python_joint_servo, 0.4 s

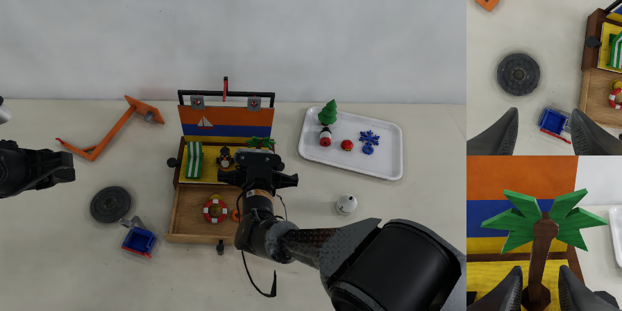R joints 44 128 -65 58 -52 -26, 471 -60 90, 95 -3 -33, -3 -100 0, 28. L joints 1 75 -61 -12 54 -4, 318 274 236, 44 -15 -88, 13 -96 23, 42. Camera 91 -20 628, 58 2 -81, 4 -100 0
right.servo_j([0.761, 2.241, -1.143, 1.017, -0.907, -0.456])
right.gripper.move(0.028)
left.servo_j([0.020, 1.314, -1.061, -0.207, 0.944, -0.063])
left.gripper.move(0.042)

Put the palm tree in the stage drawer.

right.servo_j([0.762, 2.239, -1.141, 1.006, -0.887, -0.457])
right.gripper.move(0.007)
left.gripper.move(0.043)
